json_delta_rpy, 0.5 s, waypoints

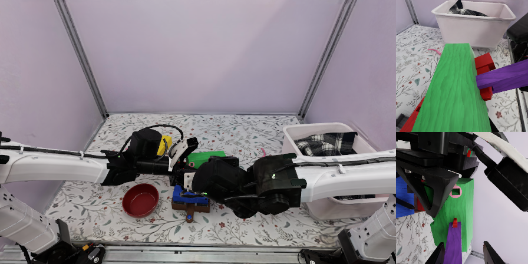R 169 -26 240, 85 26 -46, 48 -1 88, 44. L 208 18 179, 21 -90 -38, -97 -25 5, 44. Camera -172 9 649, 77 2 -64, 2 -100 -1

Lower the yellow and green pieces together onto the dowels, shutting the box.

{"right": {"position": {"x": 0.3, "y": 1.7, "z": -8.5}, "rotation": {"roll": -1.0, "pitch": 1.2, "yaw": 0.7}, "grip": 0.46}, "left": {"position": {"x": 0.2, "y": -0.3, "z": 0.8}, "rotation": {"roll": -0.2, "pitch": -0.5, "yaw": 0.2}, "grip": 0.00}}
